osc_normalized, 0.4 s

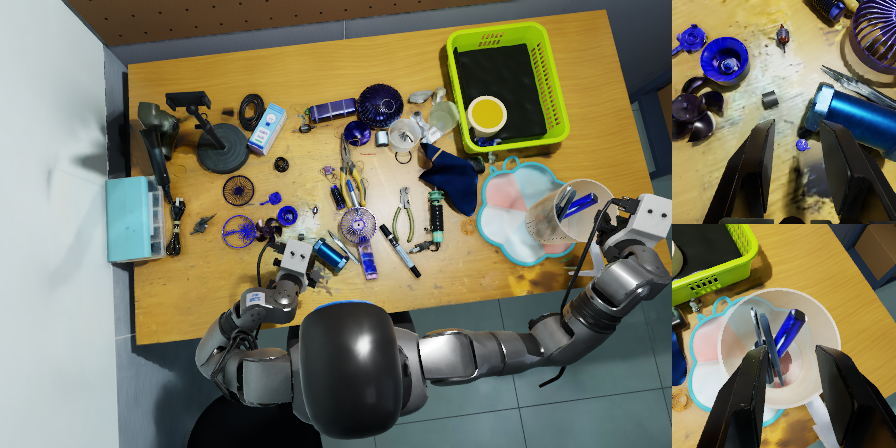R 186 -485 237, 63 -35 -70, -44 -90 5, 29. L 206 75 66, 61 -27 -75, -41 -91 -1, 28. Camera 120 17 941, 16 -2 -99, -13 -99 0

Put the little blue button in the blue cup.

[0.000, 0.000, 0.000, 0.000, 0.000, 0.000, 0.27, -0.004, -0.001, 0.002, 0.000, 0.002, 0.006, 0.35]
